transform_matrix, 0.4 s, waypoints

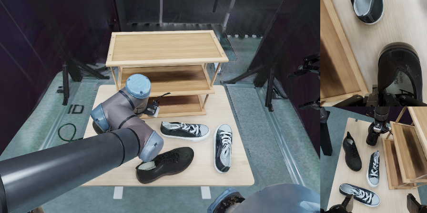R 382 -366 428, 24 49 -84, 96 0 28, 88. L 497 121 121, 25 19 -95, -94 28 -19, 6. Camera 73 2 761, 61 0 -79, 0 -100 0
right matrix: -0.133 0.961 0.244 0.382 0.871 -0.004 0.491 -0.366 0.473 0.278 -0.836 0.428; gripper: 0.088
left matrix: -0.229 -0.941 0.250 0.497 -0.941 0.280 0.190 0.121 -0.248 -0.192 -0.950 0.121; gripper: 0.006

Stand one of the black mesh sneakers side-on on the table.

right matrix: -0.133 0.962 0.239 0.382 0.870 -0.002 0.493 -0.366 0.474 0.273 -0.837 0.428
left matrix: -0.027 -0.981 0.193 0.518 -0.969 0.074 0.238 0.108 -0.247 -0.180 -0.952 0.084; gripper: 0.000
